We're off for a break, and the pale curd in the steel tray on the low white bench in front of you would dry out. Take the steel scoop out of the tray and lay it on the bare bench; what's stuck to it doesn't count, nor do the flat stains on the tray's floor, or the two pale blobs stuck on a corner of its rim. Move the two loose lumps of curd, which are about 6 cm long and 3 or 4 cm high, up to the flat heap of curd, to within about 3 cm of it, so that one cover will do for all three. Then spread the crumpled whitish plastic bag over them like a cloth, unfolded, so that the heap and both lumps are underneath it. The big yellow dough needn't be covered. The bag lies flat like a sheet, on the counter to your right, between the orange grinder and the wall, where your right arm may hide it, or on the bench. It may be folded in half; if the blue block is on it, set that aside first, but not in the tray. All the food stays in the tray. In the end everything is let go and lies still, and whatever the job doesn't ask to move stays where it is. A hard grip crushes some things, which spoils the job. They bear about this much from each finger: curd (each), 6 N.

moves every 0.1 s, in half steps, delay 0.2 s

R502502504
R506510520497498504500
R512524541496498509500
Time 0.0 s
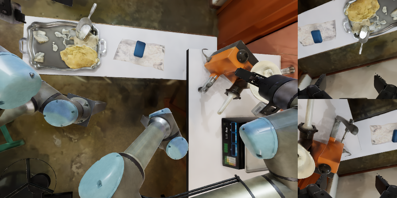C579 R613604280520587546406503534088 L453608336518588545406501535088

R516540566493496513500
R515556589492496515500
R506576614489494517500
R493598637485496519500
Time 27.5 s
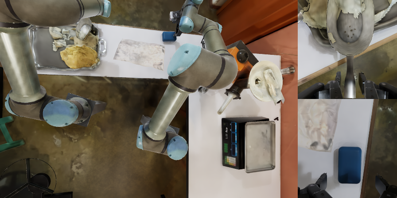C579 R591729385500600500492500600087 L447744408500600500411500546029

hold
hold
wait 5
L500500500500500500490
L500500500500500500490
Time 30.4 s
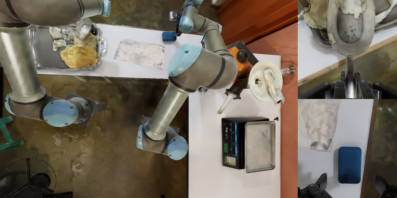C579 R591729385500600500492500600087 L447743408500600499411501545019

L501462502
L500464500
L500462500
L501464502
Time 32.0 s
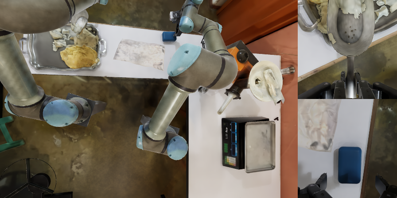C579 R591729385500600500492500600087 L447722408500600499411501545019

L501494502
L501494502
hold
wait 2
L516502492503506501490
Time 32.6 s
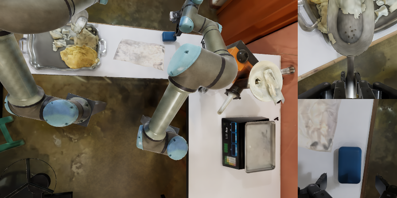C579 R591729385500600500492500600087 L447721408500600499411501545019

L564510467502518499490
L627520427500536500490
L684528381498552501490
L712532335500566500490
L714532296500576500490
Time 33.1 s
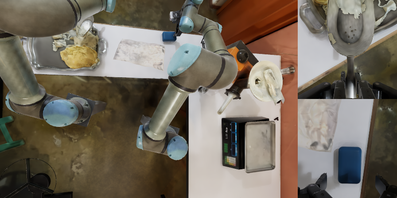C579 R591729385500600500492500600087 L461723400500600500418500557019

L696532267500582500490
L664530252500584500490
L624526250500582500490
L583520270500576500490
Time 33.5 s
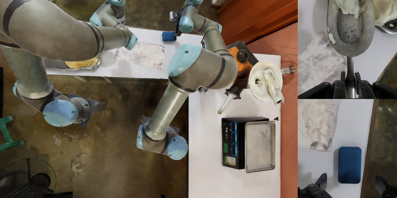C579 R591729385500600500492500600087 L498729364500600499453500588019

L549516301500564500490
L522512348500550500490
L507508406500532500490
L501502459500516500490
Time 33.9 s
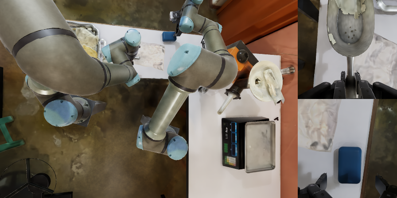C579 R591729385500600500492500600087 L513732321500600500499500600019

L499502489
L499500498
hold
hold
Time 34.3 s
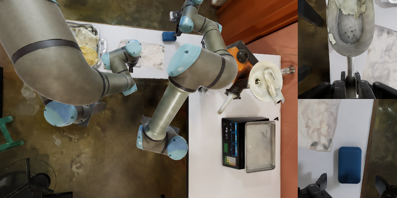C579 R591729385500600500492500600087 L513733316500600500506500600019

L499514498
L499526498
L500532500
L497532499
L498532501
L500532500
L500532500
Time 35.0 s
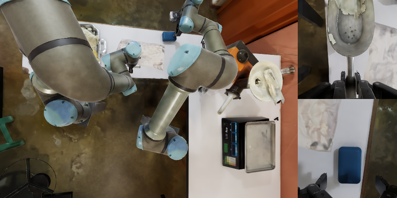C579 R591729385500600500492500600087 L513738316500600500506500600019

L500532500
L500530500
L500526500
L500524500
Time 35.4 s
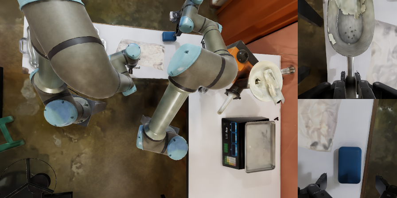C579 R591729385500600500492500600087 L513744316500600500506500600019

L500520500
L500514500
L501506502
L501504502
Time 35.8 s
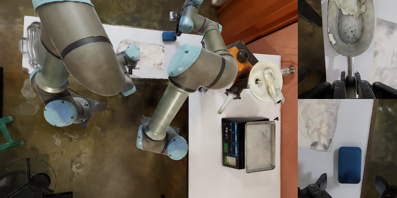C579 R591729385500600500492500600087 L513747316500600500506500600019

hold
hold
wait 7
L500500500500500500514
L500500500500500500507
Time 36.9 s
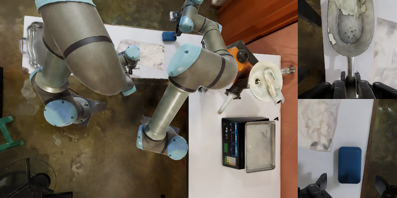C579 R591729385500600500492500600087 L513748316500600500506500600019

L500500500500500500507
hold
hold
hold
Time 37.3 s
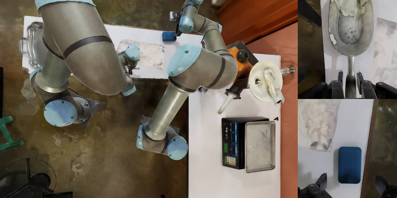C579 R591729385500600500492500600087 L513748316500600500506500600026

hold
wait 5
L500500500500500500514
L500500500500500500514
L500500500500500500514
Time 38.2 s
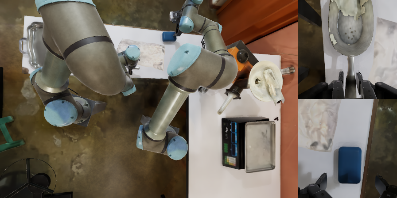C579 R591729385500600500492500600087 L513748316500600500506500600026

hold
hold
hold
hold
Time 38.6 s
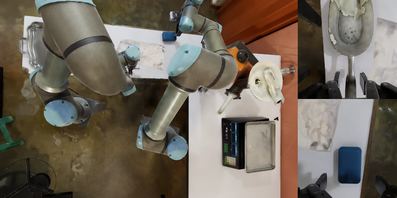C579 R591729385500600500492500600087 L513747316500600500506500600040

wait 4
L500488500
L500476500
L500464500
L499474498
L499474498
L499474498
L500464500
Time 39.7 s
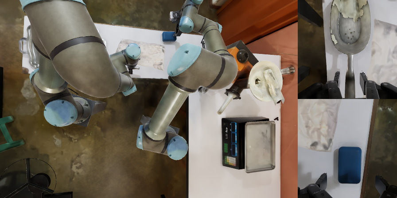C579 R591729385500600500492500600087 L513743316500600500506500600040

L499474498
L499472498500500500492
L499472498500500500492
L500464500500500500492
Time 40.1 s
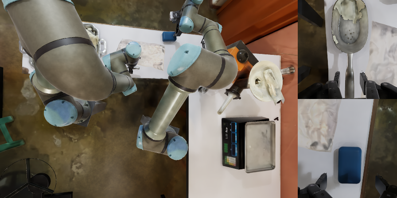C579 R591729385500600500492500600087 L513738316500600500506500600040

L500466500
L502476499
L502488499
hold
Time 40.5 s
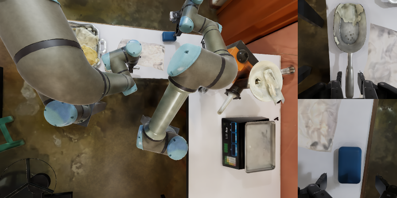C579 R591729385500600500492500600087 L513732316500600500506500600032

hold
L500500504500494500500
L495504521499480498500
L489512544495460496500
L478520566492440493500
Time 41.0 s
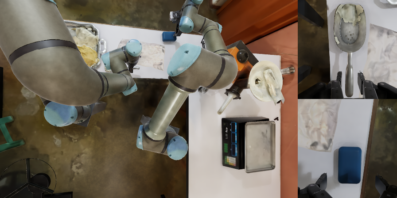C579 R591729385500600500492500600087 L513732316500600500504500600032

L469526584489424492500
L458530596489412492500
L449534606487406493500
L440536606486404491500
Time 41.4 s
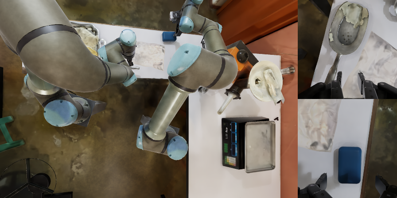C579 R591729385500600500492500600087 L509735328505600496467506594032

L434536602486408491500
L431534592488416490500
L435528579489428492500
L446522560490444494500
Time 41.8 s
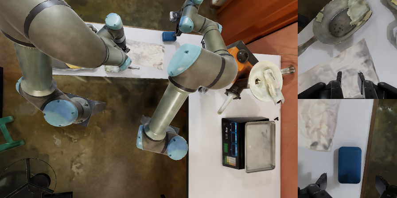C579 R591729385500600500492500600087 L499741347514599493421515560032

L465516536494464497500
L484510517496484497500
L495504503
hold
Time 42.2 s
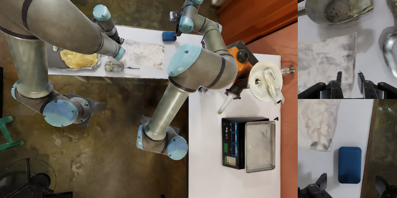C579 R591729385500600500492500600087 L490745357520598494407521531032

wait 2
L499514498500502504500
L499526498502504508500
L502536499504506512500
L503534501504506512500
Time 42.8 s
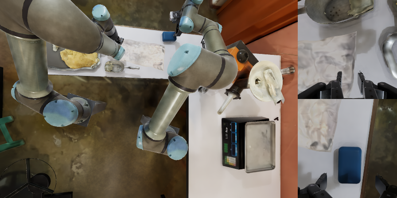C579 R591729385500600500492500600087 L490746357519598494407520530032

L504534500504506512500
L502522499504504507500
L502518499
L500514500
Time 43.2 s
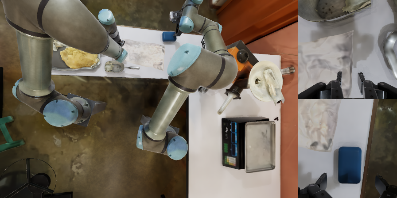C579 R591729385500600500492500600087 L490752357512599495407513534032

L500514500
L501510502
L501506502
L500506500
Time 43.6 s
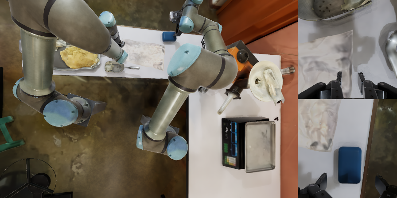C579 R591729385500600500492500600087 L490754357511599496407512535032

L501504502
L501506502
L501506502
L500506500
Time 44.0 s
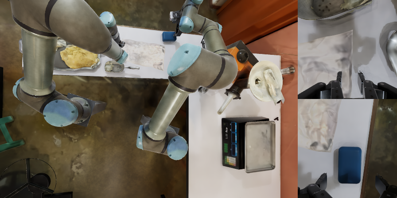C579 R591729385500600500492500600087 L490755357511599496407512535032

L500504500
L500504500
L500506500
L500506500
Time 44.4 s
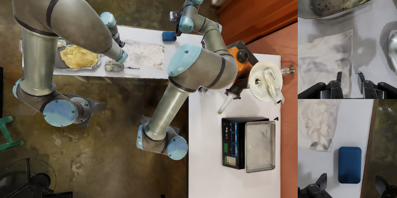C579 R591729385500600500492500600087 L490755357512599496407512535032

L500506500
L501504502
L501506502
L501506502
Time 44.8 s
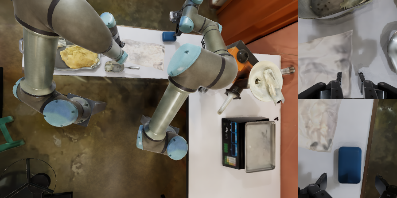C579 R591729385500600500492500600087 L490756357511599496407512535032

L501506502
L500504500
L500506500
L500506500
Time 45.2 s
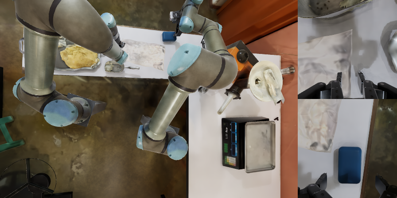C579 R591729385500600500492500600087 L490757357511599496407512535032

L500508500
L500508500
L500508500
L500508500
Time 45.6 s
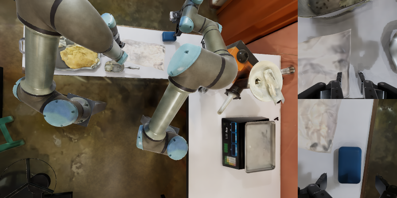C579 R591729385500600500492500600087 L490758357512599496407512535032

L500508500
L500508500
L496506502498500501487
L493504504498500501487
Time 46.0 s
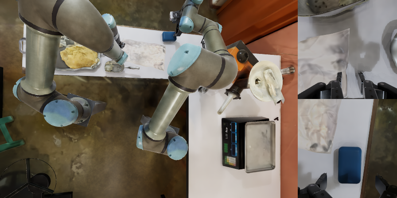C579 R591729385500600500492500600087 L490759357512599496407512535032

L488504504498500501478
L484504504500500500490
L488504502500500500481
L492500497501500502489
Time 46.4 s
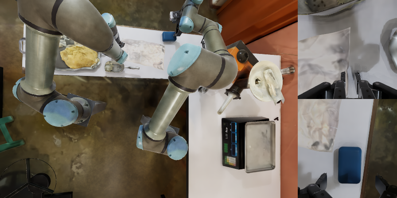C579 R591729385500600500492500600087 L490759358512599496407513535015

L493502499501500502490
L498498496499500503492
L499498498501500502492
L500498500500500500492
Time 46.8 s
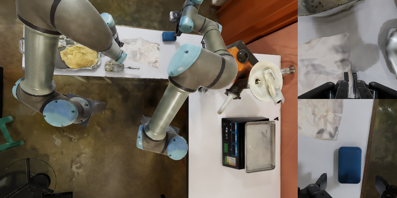C579 R591729385500600500492500600087 L489759358512599496407512535008

hold
hold
hold
hold
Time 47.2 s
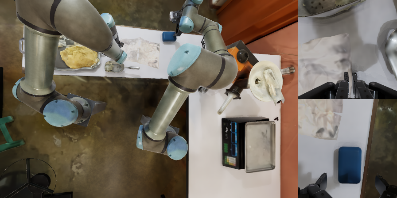C579 R591729385500600500492500600087 L488759358511599495407512535008

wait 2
L499488503501500511492
L498476505502500521492
L498474505503500523492
L497476504503502523492
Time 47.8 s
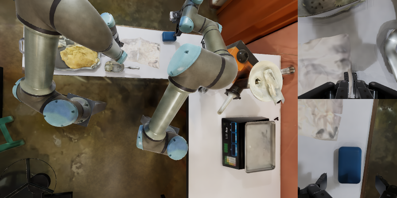C579 R591729385500600500492500600087 L488758358508600496407509535008

L496474505501502524492
L498476505502502521492
L497474506503500523492
L497474504502502526492
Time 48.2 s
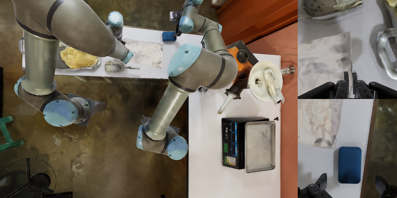C579 R591729385500600500492500600087 L488753359493600497407494536008

L497474504501502524492
L497474504502502521492
L496474505503500523492
L498474505503500523492
